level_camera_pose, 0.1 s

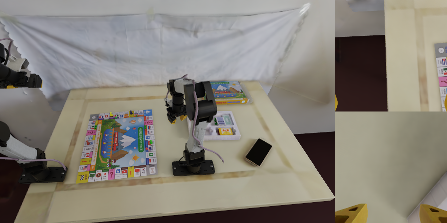R 58 785 696, 2 100 -3, 88 0 48, 44. L -627 535 679, -3 85 52, 100 0 4, 94. Camera 863, 0 72 70, 100 -1 0
R515696424502600497588500548044 L343634420497585552600500504094

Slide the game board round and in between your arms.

R508694422501600499593500536037
